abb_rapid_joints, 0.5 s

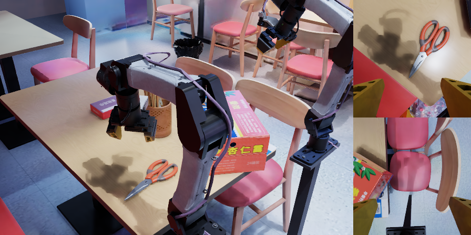R joints -13 78 97 -84 -5 -10, 274 -357 294, 44 -1 -90, -2 -100 0, 94. L joints -1 79 75 -72 11 47, 273 276 187, 23 -20 -95, -75 -66 -4, 73. Camera -406 728 729, 64 -58 -51, -67 -74 0
T_ROB_R: MoveAbsJ [-12.6,77.7,96.9,-83.8,-4.8,-10.4], vmax, fine, tool0;
T_ROB_R: g_MoveTo 94.4;
T_ROB_L: MoveAbsJ [-0.5,79.1,75.0,-72.4,11.3,47.1], vmax, fine, tool0;
T_ROB_L: g_MoveTo 72.9;

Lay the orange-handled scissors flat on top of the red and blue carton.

T_ROB_L: MoveAbsJ [-8.1,86.2,68.2,-66.0,13.0,65.2], vmax, fine, tool0;
T_ROB_L: g_MoveTo 66.1;
